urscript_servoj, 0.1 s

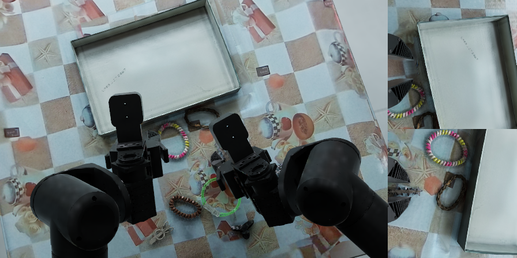R joints 0 -16 30 -115 -56 67 -48, 344 -54 13, 45 14 -88, 29 -96 -1, 20. L joints -4 6 -13 -115 57 83 55, 406 96 58, 47 -6 -88, -15 -99 -1, 28. Camera 196 48 1018, 21 -5 -98, -26 -97 0
servoj([-0.0044, -0.2866, 0.5262, -2.0020, -0.9774, 1.1777, -0.8358]) # right
rq_move(202) # right
servoj([-0.0721, 0.1078, -0.2280, -2.0126, 0.9938, 1.4421, 0.9559]) # left
rq_move(180) # left

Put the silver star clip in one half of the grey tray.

servoj([-0.0031, -0.2919, 0.5304, -2.0050, -0.9693, 1.1693, -0.8316]) # right
rq_move(246) # right
rq_move(181) # left
